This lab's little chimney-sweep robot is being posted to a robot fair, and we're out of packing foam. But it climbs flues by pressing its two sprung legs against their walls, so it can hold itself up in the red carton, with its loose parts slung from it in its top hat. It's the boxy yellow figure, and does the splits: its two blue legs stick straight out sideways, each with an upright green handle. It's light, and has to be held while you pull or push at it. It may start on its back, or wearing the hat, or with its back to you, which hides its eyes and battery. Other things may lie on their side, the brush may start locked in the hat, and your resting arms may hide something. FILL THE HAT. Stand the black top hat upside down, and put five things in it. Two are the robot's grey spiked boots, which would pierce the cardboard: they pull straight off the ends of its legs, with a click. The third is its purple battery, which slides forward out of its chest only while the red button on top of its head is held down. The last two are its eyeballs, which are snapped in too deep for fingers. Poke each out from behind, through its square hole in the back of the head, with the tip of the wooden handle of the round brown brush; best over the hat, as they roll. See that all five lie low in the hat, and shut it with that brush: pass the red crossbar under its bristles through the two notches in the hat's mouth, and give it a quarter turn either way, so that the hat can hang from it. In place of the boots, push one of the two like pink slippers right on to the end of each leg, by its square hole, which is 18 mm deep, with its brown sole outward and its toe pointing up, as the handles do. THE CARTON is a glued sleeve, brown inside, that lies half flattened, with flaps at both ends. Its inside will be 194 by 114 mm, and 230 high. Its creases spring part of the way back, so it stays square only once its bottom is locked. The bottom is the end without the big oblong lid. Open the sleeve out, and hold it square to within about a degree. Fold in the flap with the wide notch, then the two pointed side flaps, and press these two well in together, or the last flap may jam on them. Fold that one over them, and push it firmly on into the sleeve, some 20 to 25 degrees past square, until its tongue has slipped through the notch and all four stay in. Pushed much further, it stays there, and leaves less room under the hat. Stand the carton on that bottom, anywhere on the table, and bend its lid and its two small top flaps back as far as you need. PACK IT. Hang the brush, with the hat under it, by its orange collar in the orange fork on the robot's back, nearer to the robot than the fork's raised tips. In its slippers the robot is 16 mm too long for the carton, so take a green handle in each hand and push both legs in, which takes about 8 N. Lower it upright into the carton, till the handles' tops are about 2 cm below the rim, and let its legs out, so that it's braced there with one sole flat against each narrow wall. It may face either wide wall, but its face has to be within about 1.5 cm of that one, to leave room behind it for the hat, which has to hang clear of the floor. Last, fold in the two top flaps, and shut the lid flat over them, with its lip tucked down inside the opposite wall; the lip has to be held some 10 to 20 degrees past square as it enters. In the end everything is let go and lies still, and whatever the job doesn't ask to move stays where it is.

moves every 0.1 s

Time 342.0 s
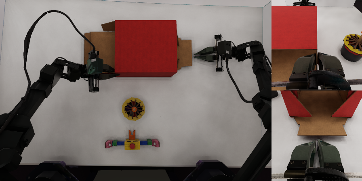C586 R568712300413550501500502400000 L488695279585552499501502600003

R504503497 L497504502
R504503497 L498504502
R504504496 L498503502
R504503497 L497504502
R504503497 L497504502
R504503497 L497504502
R504503497 L498504502
R504503497 L498503502
R506504495 L498504502
R507504495 L498504502
R504504495 L498504502
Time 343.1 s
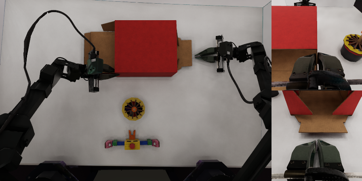C586 R570712299414550501500502400000 L488695279585552499501502600003

R501503495 L497504502
R500502496 L498504502
R499501497 L498503502
R500501497 L498503503
R500501497 L498504502
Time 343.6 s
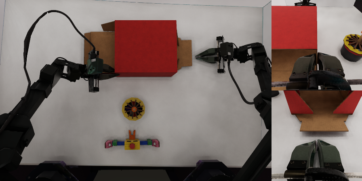C586 R571712298413550501500501400000 L488695279585552499501502600003

R499501498 L498504502
L497504502
L497504502
L497504502
L498504502
L497504502
L498504502
L498504502
L497504502
R491501500 L497504502
R483500500 L498503502
R476500500 L498504502
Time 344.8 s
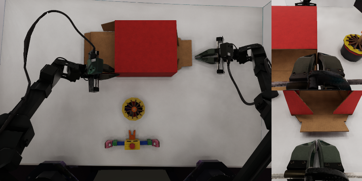C586 R570712298413549502498501400000 L488695279585552499501502600003

R469499500 L498504502
R467498500 L497504502
R467497500 L498503503
R473489500 L497504502
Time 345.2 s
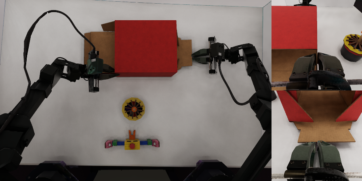C586 R562712298413550501499500400000 L488695279585552499501502600003

R477480501 L498503502
R478473501 L497503502
R479466504 L498504502
R478467505 L497504502
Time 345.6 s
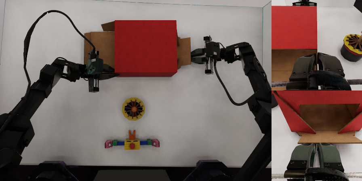C586 R556707297414551500500499400000 L488695279585552499501502600003

R477469505 L498504502
R477473505 L497503502
R479478505 L498503502
R483483505 L498503502
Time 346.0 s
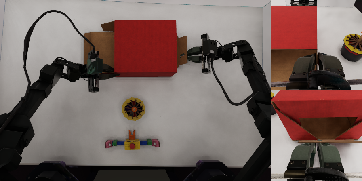C586 R552703297414551500500499400000 L488695279585552499500502600003

R483483505 L497504502
R481483504 L498504502
R480482505 L498504502
R482485504 L499504501
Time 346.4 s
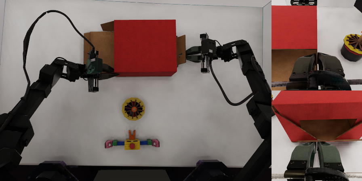C586 R550702297414551501499499400000 L487695279585552499500502600003

R483485503 L499504501
R484486503 L499504501
R485486503 L499504501
R484486503 L499504502
R485486503 L499504502
R485486503 L499504501
R485487503 L499503502
R485486504 L499504501
R485486503 L499503502
R485486503 L499503502
R485486503 L499503502
R485486504 L499504501
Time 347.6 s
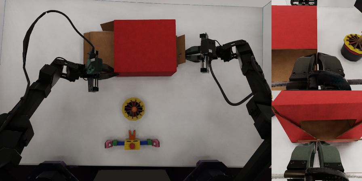C586 R550701298414551501498499400000 L487695280585552499500502600003

R485486503 L499504501
R488489502 L499504501
R491489503 L498504501
R492490502 L499503502
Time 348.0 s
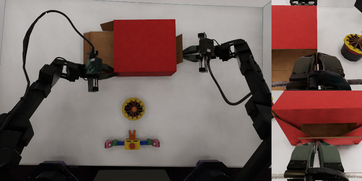C586 R548701298414551500499499400000 L487695280585552499500502600003

R492490503 L499504501
R492490502 L499503502
R493491502 L499504501
R492491502 L499504501
R492490502 L499504501
R493491502 L499504501
R492491502 L500504501
R492491502 L499504501
R492491502 L499503501
R488491503 L499504501
R483491502 L499504501
R483493502 L499504501
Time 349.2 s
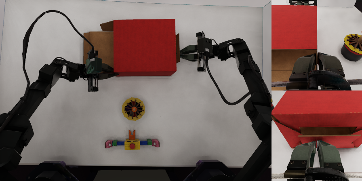C586 R546699298414551500500500400000 L487695280586552499500502600003

R483494501 L500504500
R484496501 L499504501
R484496501 L499504501
R488496502 L500504500
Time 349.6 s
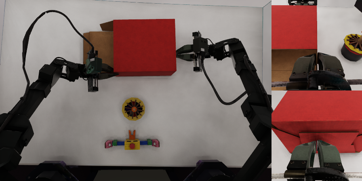C586 R542699298414551501499500400000 L487695280586552499500502600003

R488496501 L499504501
R486497500 L500504500
R485497500 L500504500
R482497500 L500504500
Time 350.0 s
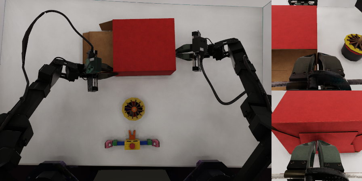C586 R541699299414551502498501400000 L487695280586552500499502600003

R480497498 L500504500
R480498497 L501504500
R482498497 L503504499
R483499497 L503504499
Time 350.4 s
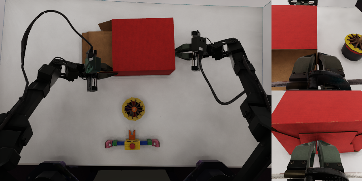C586 R541699299414551503497501400000 L486695280586552500499502600003

R482498496 L502505499
R482498496 L503504499
R482498496 L503504499
R482498496 L503504499
R482498496499497501500 L503503499
R483498496499497501500 L503504499
R483498496 L504504498
R483498497 L503504499
R483498496 L503504499
R480498496500497501500 L503504499
R477498496500497501500 L503504499
R476498496500497501500 L503504499
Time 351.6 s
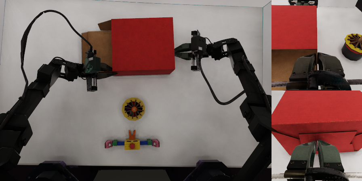C586 R540699300414551504496501400000 L486695280585552500498502600003

R474498495500497501500 L504504498
R472498494500496501500 L504504498
R473499494500495501500 L505504498
R474499493499495501500 L505504498
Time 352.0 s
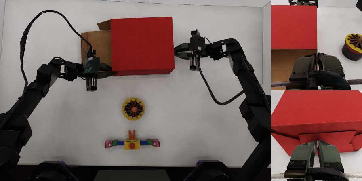C586 R540698300414551505494501400000 L486695281585552501498502600003

R475498493499495501500 L505504497501503500499
R475499493500495501500 L505504497
R475499493500495501500 L506504497
R476499493500495501500 L506504497
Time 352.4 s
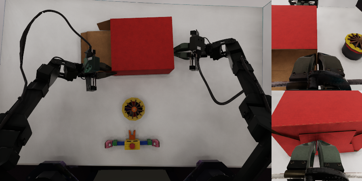C586 R539698300414550505494501400000 L485695281585552500498502600003

R477498493500495501500 L506503497501503500499
R477499493500495501500 L507504497502503500499
R477499493500495501500 L507504497501503501499
R477499493500495501500 L507504497501503500499
R477498493500495501500 L507504497501503500499
R477499493500495500500 L507504497
R477499493500495501500 L507504498
R475499493500495501500 L507504497
R471499492500495501500 L507504497
R471499493500495500500 L508504497
R470499492500495501500 L507504496
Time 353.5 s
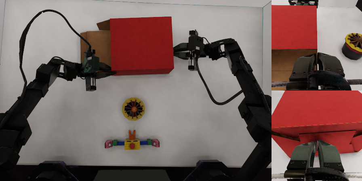C586 R538698300414550506494501400000 L485695281585552500498503600003

R469499492500495501500 L507504496
R470499492500494501500 L508504496501503500499
R471499492500494501500 L509504496502503500499
R472499491500494501500 L509504496501503500499
R472499491500494501500 L509504495501503501499
R471499491499494501500 L509503496502503500499
R472499491499494501500 L509504496501503500499
R472499491499494501500 L508504496502503501499
R472499491500494501500 L509504495502503501499
R472499491499494501500 L508504496501503500499
R472499491499494501500 L508504496501503500499
R469499491500494501500 L509504496501503500499
R466499491500494501500 L508504496501503500499
